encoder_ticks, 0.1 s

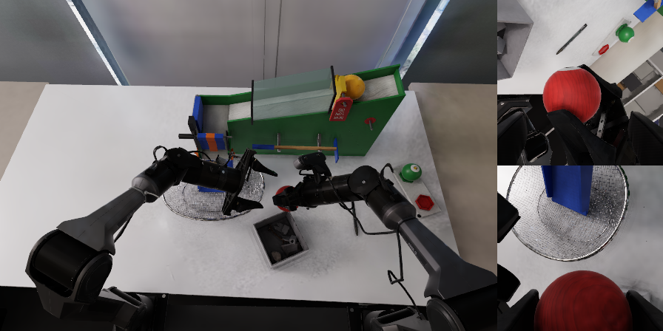R joints 21 87 -55 51 50 -36, 277 -62 179, 15 65 -74, 47 -71 -52, 65. L joints -25 94 -61 -71 56 -32, 280 -3 216, 3 -85 -53, 73 -34 59, 81. Camera 3 0 875, 46 5 -89, 6 -100 -2
2291,3041,1419,2627,2617,1637,65,1765,3119,1359,1236,2688,1685,81

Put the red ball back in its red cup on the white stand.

2291,3041,1419,2627,2617,1637,54,1799,3057,1376,1365,2697,1641,81
